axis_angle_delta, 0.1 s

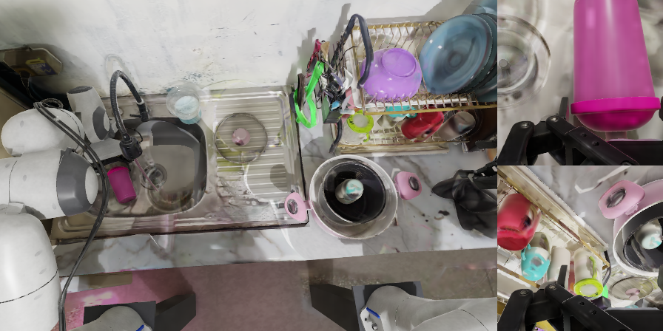R 354 -516 438, 30 32 -90, -73 68 0, 87. L 504 469 34, -51 1 -86, -34 92 21, 88. Camera 164 9 1101, 30 -2 -95, -7 -100 0

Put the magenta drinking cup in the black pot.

right position: 0.0 0.0 0.0; rotation: -0.16 0.66 0.73 0.1; gripper: 8.7
left gripper: 8.4
